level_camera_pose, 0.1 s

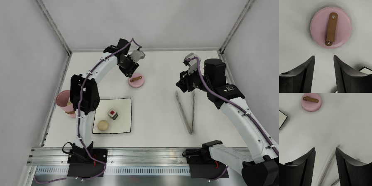R 182 606 410, -54 49 69, 79 0 62, 36. L -85 742 567, 36 89 29, 57 4 -82, 35. Camera 846, -2 87 50, 100 3 0
R545652352446549569579500562036 L479685392536589529557504418035

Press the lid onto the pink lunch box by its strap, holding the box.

L484688391538590522550500413036
